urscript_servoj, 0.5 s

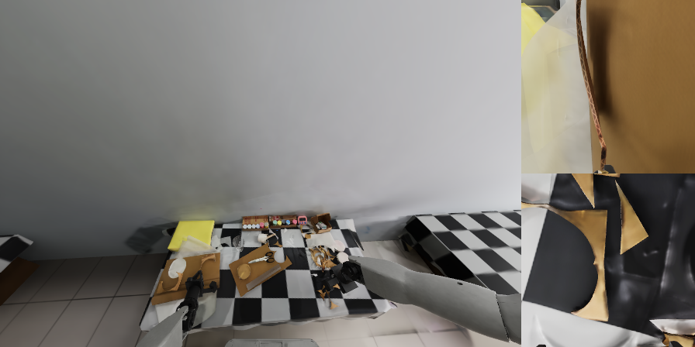R joints -38 -61 90 95 17 -21 44, 367 -327 85, 1 0 -100, 94 33 1, 52. L joints -17 43 -33 -82 -35 22 -24, 412 384 65, 90 11 -42, -42 -4 -91, 1. Torso joints -378. Base. Camera 156 60 973, 77 0 -64, 0 -100 0
servoj([-0.6550, -1.0719, 1.5727, 1.6587, 0.2925, -0.3743, 0.7716]) # right
rq_move(109) # right
servoj([-0.2942, 0.7580, -0.5758, -1.4287, -0.6037, 0.3844, -0.4161]) # left
rq_move(252) # left
set_torso([-0.378])
set_base([0.000, 0.000, 0.0000])

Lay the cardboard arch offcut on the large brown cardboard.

servoj([-0.6374, -1.0672, 1.5605, 1.6533, 0.3021, -0.3723, 0.7717]) # right
rq_move(105) # right
rq_move(255) # left
set_base([0.000, 0.000, -0.0007])
